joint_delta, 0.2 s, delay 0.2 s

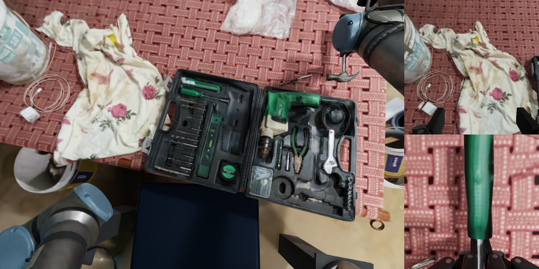R joints -77 -130 -79 -58 88 13, 745 -390 64, 9 -3 -100, 0 -100 3, 10. L joints -45 -55 -110 -85 73 41, 376 496 428, 46 2 -89, 2 -100 -1, 88. Camera 221 -15 737, 23 10 -97, 16 -98 -6

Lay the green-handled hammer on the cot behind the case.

R478439559505495476490
